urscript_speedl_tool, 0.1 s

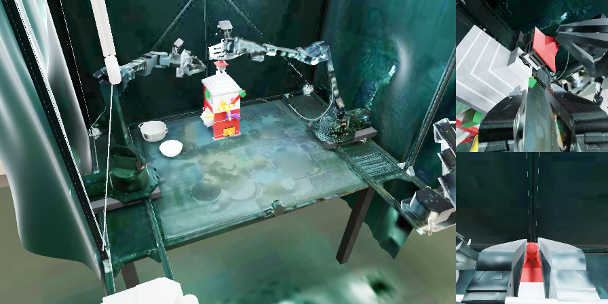R -28 560 1367, -34 50 80, 92 1 38, 9. L -108 602 1334, 94 26 22, 34 -80 -50, 20. Camera 936, 0 62 78, 100 0 0

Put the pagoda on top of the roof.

speedl(in_tool([-0.008, 0.001, 0.005, 0.00, 0.00, 0.00]), a=5) # right
rq_move(255) # right
speedl(in_tool([0.000, 0.000, 0.000, 0.00, 0.00, 0.00]), a=5) # left
rq_move(159) # left
